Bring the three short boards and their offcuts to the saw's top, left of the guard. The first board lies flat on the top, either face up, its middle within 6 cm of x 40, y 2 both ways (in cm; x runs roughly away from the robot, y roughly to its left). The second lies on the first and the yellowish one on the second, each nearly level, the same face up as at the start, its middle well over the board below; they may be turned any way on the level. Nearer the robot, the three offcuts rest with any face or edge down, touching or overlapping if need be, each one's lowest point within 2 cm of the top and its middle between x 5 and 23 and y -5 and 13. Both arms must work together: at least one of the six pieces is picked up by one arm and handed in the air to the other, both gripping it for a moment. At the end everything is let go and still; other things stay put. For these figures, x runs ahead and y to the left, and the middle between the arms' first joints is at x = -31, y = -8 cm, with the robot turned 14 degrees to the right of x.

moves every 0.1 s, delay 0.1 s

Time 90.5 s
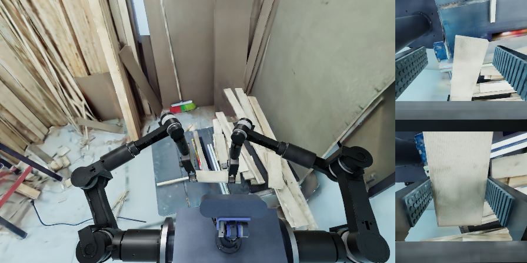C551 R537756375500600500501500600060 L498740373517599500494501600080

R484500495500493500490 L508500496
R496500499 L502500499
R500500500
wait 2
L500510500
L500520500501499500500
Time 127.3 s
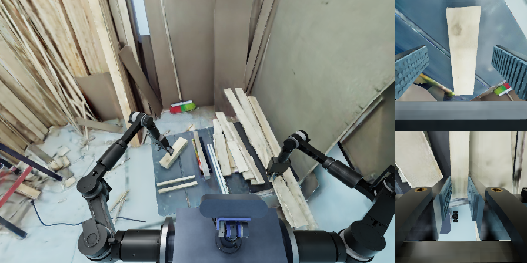C551 R607785390500600500600500498019 L449772431510598514417500556076

R489449498500483500490 L518465480500512500500
R482453498500478500490 L522462476500514500493
R477461497500475500490 L524464474500515500493
R473468495500474500490 L527467472500515500490
R470472495501475500490 L528470471500515500495
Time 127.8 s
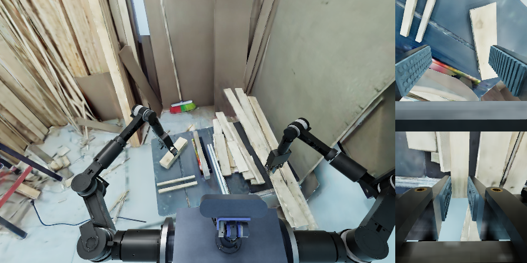C551 R598763388500600499592500539019 L461753418514598511435500576068

R466478494501475500490 L530474468500515500494
R464482494500474500490 L531477466500515500495
R460488493500474500490 L533482465500515500493
R458492492500474500490 L533486464500515500500
R456496491500474499490 L534490463500515500493
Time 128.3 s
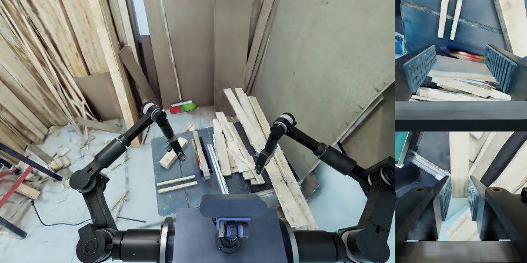C551 R578754384500600500562500579019 L479742400516598507459501591059

R453499491500474499490 L535493463500515500495
R453500491500474500490 L535496462500514500493
R453500491500475500490 L535499462500514500500
R453500490500475500490 L533500464500513500494
R454500490500475500490 L531500466500512500500
